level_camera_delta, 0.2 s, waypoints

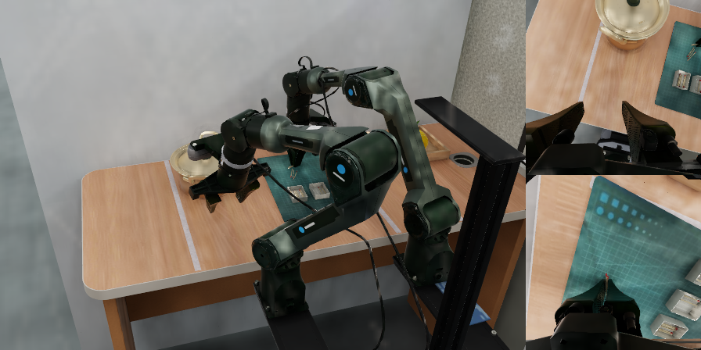R 89 719 1181, -1 100 1, 58 1 -81, 3. L -75 622 869, -20 92 33, 85 0 52, 60. Camera 734, 0 54 84, 100 0 0

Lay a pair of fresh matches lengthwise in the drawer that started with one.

R498479499504498502497 L500500500500500500500
